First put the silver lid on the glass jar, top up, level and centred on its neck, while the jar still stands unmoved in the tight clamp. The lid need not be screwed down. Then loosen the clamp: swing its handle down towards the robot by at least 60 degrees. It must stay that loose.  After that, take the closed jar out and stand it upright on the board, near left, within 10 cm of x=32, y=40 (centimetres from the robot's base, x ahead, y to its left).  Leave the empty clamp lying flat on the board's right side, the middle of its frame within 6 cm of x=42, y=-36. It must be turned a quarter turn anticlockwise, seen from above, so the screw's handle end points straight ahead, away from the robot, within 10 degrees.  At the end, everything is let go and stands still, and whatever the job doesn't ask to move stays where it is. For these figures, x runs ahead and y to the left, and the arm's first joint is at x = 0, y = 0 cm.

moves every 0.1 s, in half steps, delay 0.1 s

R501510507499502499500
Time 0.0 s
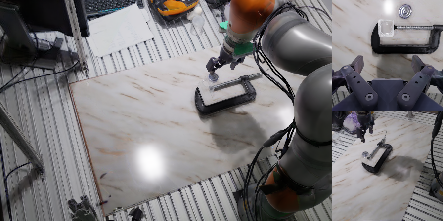C563 R579779435497600502407498464089e615657345

R504520516
R509546533496508498500
R513566548492512497500
R518594565487516495500
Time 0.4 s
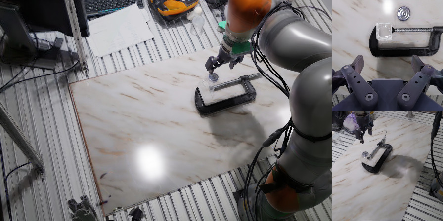C563 R580787441498600500405498468088e613661355

R519610575487518495500
R524620580487518495500
R524620580486520494500
R521616563489516494500
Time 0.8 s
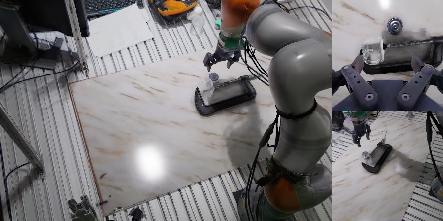C563 R583807457500600492402499481088e608675375

R514612547492512497500
R508600523494506497500
R507594510
R504568502
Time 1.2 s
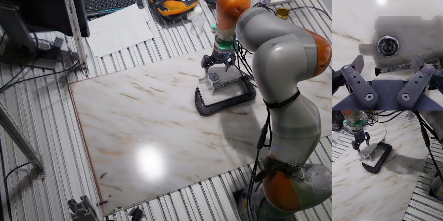C563 R585827464502599489401500486088e605688389

R503544497
R501520499
R501508499
hold
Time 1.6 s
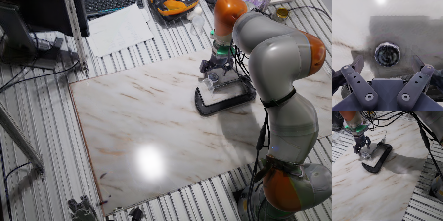C563 R585833464502599488401500486088e604692391

hold
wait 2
R501508499500500500477
R499514499500500500477
R500510497500500500460
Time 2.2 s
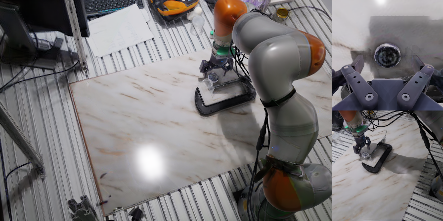C563 R585834464502599488401500486073e604692391

R500504497500500500460
R500500497500500500460
R500500500500500500460
R500498500500500500460
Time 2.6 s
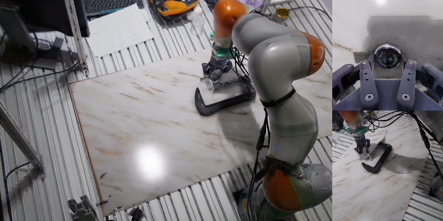C563 R585835464502599488401500486050e604692392

R500498500500500500460
R499488499500500500460
R497476497
R494452494500506500490
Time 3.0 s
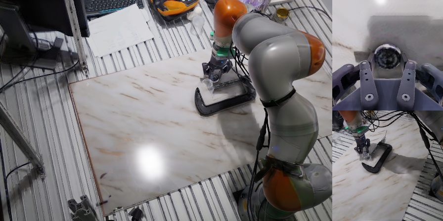C563 R585833463502599488401500486050e604691390

R493436490500512500490
R489432491501534501490
R489434488501554501490
R493438484500560500490
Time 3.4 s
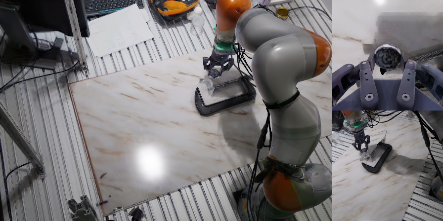C563 R583822461499599488400500506050e604685386

R492440483501560499490
R488452478501560499490
R482460473501560501490
R480476464501560501490
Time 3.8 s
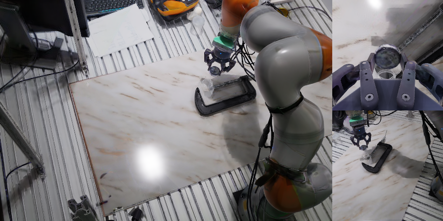C563 R581812457494599489414500551050e603678378

R478484460500560500490
R473498451500560500490
R472508447501560499490
R477508453500544500490
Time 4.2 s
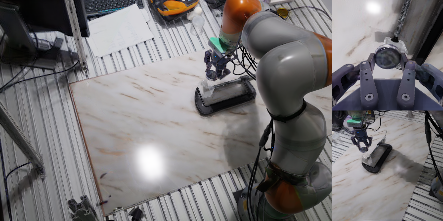C563 R575811447490599495452500588050e601671368

R482504467500528500490
R495502486500514500490
R497500494
hold
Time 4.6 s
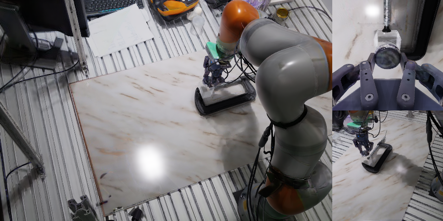C563 R573811443489599496463500593050e599669364

hold
R500506500
R500512500
R500516500
R501516499
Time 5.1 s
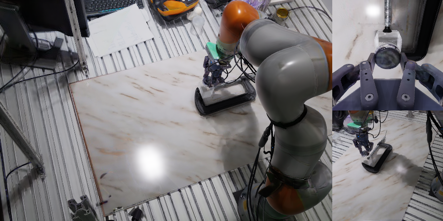C563 R573812444489599496463499593050e599669364

R501512499
R500512497
R500508500
R500504500
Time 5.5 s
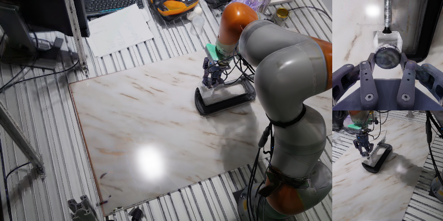C563 R573814444489599496463500593050e598669365

hold
hold
R500502500500500500538
R500502500500500500538
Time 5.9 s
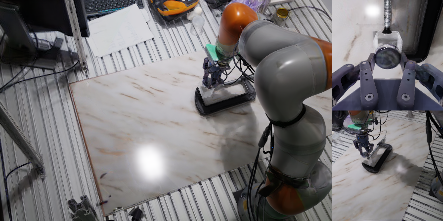C563 R573814444489599496463500593050e598670365

R511500503500500500538
R522498509500500500532
R551496518500502500519
R573494527500502500507
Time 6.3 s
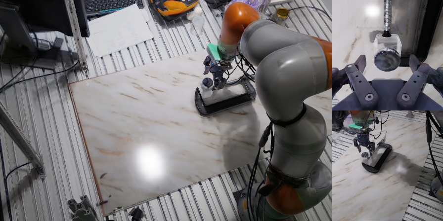C563 R577814445489599496462500593088e600670366

R605498529500502497500
R624504528503502494500
R637508524503504492500
R638510520503504492500
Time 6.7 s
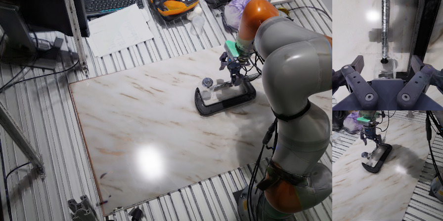C563 R600814451492600497462499593088e606670369

R640512519503502492500
R640514516502502490500
R637512519503504492500
R634510522503502492500
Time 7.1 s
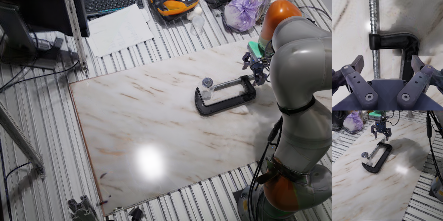C563 R627817455497600500462499593088e613672373

R617506521
R597506521
R565504516
R542502509
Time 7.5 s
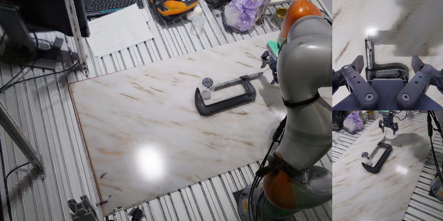C563 R647818458500600500463500593088e619674377

R517500506
R506498503
hold
hold
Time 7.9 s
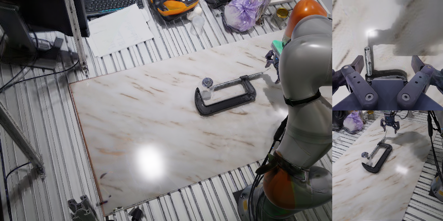C563 R649818459500600500463500593088e621675378

R504500493
R509500483
R515506472
R516510468
R518520461
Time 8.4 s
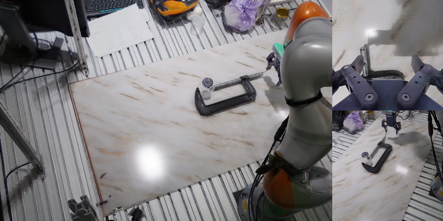C563 R650819456500600500463500593088e621674377

R521528458
R519536457
R516540462
R512544469
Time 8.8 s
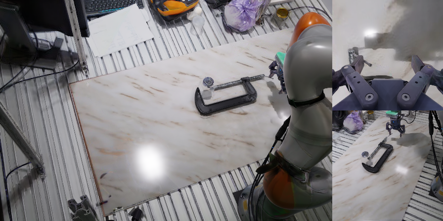C563 R654826448500600501463499593088e623673376

R511550473
R505544479
R502534484
R499518493
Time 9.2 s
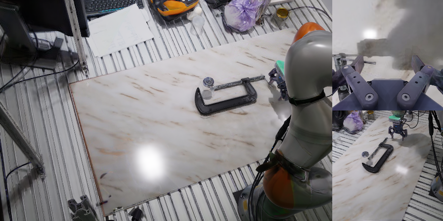C563 R656833445500600501463499593088e624674378

R497508494
R499502496
R499502496
R499502496
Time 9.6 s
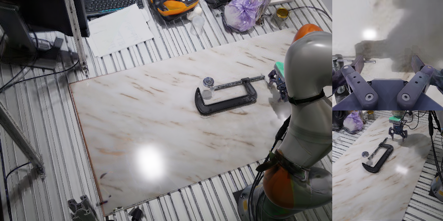C563 R656834445500600500463500593088e624675379

hold
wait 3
R497488500
R494478500
R480452502500502500500
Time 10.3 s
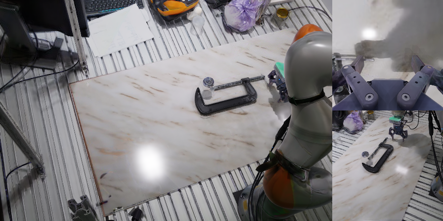C563 R655833444500600500463500593088e623674377

R466432502
R423448515503502500500
R386472523
R364490519501500499500
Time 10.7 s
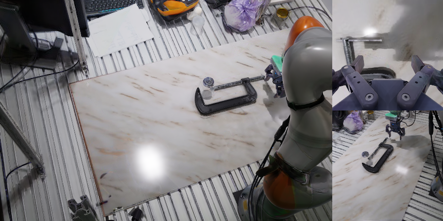C563 R641824446499600500467500594088e617670372

R362492521
R364494522500498500500
R364496522500500500500
R364498517
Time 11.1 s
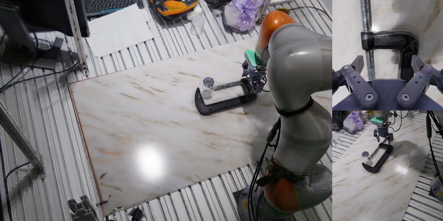C563 R614823449500600500470500595088e606671370

R362498512500498500500
R384500500
R401504489
R435502487
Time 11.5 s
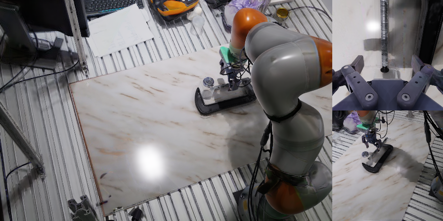C563 R591823449500600500470500595088e597673369

R458502491
R482500498
R493500501
hold
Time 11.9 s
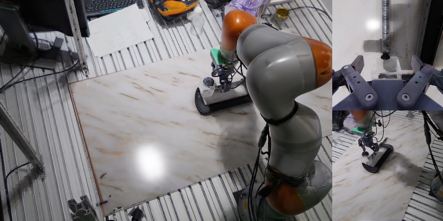C563 R586823448500600500469500595088e594673368

hold
R489498500
R479498495
R458500491
R442502486
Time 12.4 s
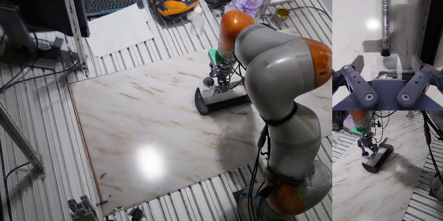C563 R582823447500600500470500595088e593673367

R449500487
R465500489
R485498495501500499460
R494498500501500499460
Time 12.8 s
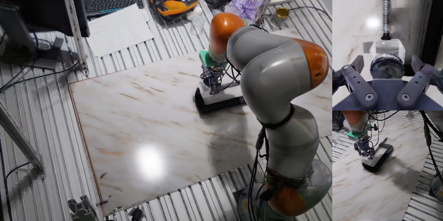C563 R574824444500600500469500595088e590673366

R500498503500500500460
R503498503500500500460
R501498501500500500460
R501498501500500500460
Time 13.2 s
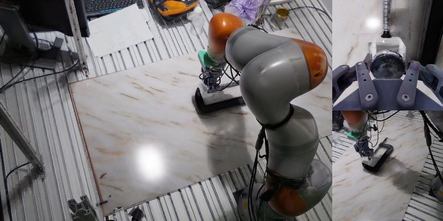C563 R574823444500600500469500595060e590673365

R501498501500500500460
R501486501
R501472501
R501446504
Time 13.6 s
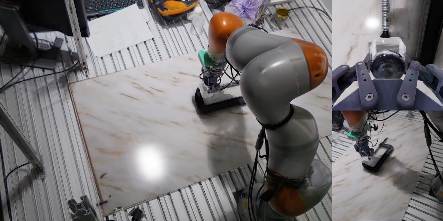C563 R574821444500600499469501595060e590672364

R498428504
R482430490
R465440469
R439470431
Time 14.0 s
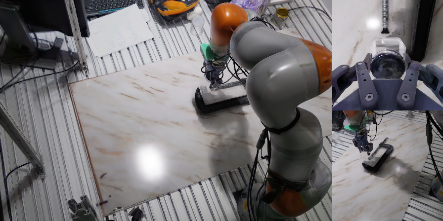C563 R572809441500600500470500595060e592668357

R422492403
R409504385
R407504382
R405504380
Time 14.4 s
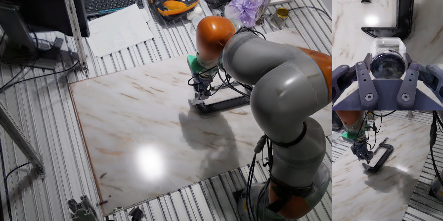C563 R556809421500600500471500596060e591663346

R405506380
R405506380
R407506379
R407506379
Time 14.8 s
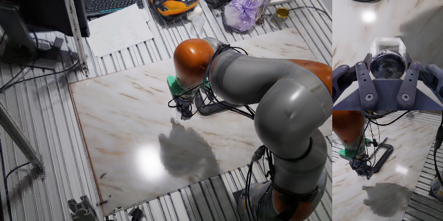C563 R537810398500600500471500596060e588661335

R409506379
R411506381
R409506382
R423520402
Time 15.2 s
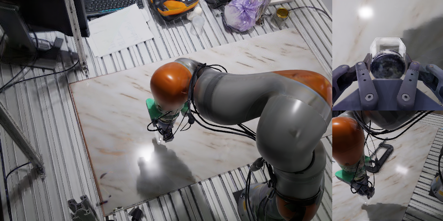C563 R519811375500600500471500596060e584661328

R440534422
R469548455
R486556477
R500546492
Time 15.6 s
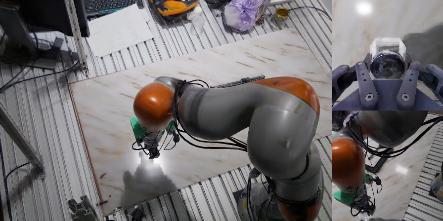C563 R511819366499600501469499595060e578664325

R506532492
R503516494
R502506496
hold
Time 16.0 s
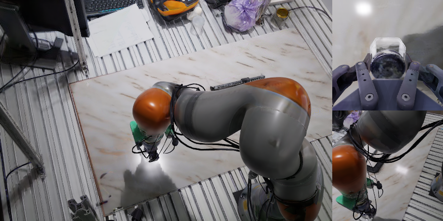C563 R511823365500600500469500595060e575666326

hold
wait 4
R501500499500500500529
R501500499500500500529
R514500503500500500529
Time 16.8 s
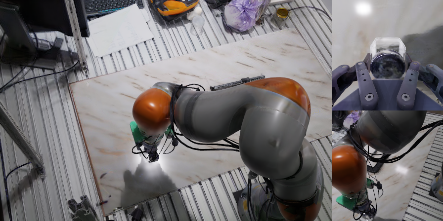C563 R511823365500600500469500595066e576665326

R525498509500500500523
R556494521500500500510
R581490530
R605490555500514500500
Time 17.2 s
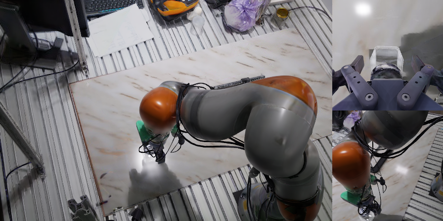C563 R519823367500600500468500595088e579664327

R613492572501526501500
R612498592501542501500
R607500600500550500500
R604502609501554499500
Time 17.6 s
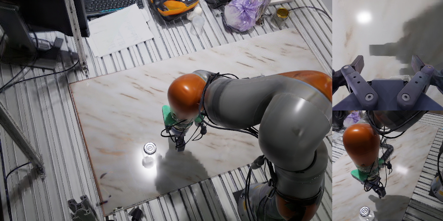C563 R543822384500600500493500600088e588660331

R604504609501554499500
R604508606500554500500
R605506607500554500500
R606506609501554499500
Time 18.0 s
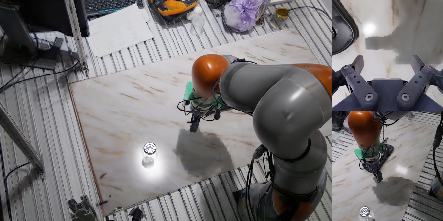C563 R562823405499600500531500595088e589662340

R605506610501554499500
R605506607499552499500
R606506609499552499500
R609508609501554499500
